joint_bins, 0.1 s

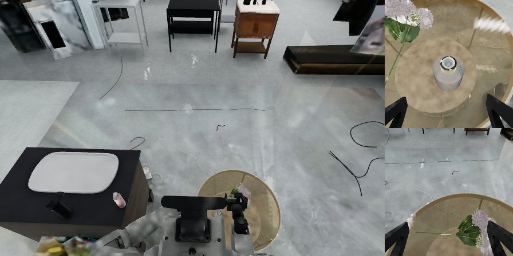R joints 32 -3 -2 127 -4 -25 1, 442 -231 290, 94 2 -35, 2 -100 -2, 89. L joints 15 33 -57 -99 10 20 34, 394 -81 145, 8 -80 -60, -100 -10 0, 89. Camera -64 -2 1464, 66 2 -75, 4 -100 0

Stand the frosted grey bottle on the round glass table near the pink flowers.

128 128 128 128 128 128 128 253 128 128 128 128 128 128 128 255
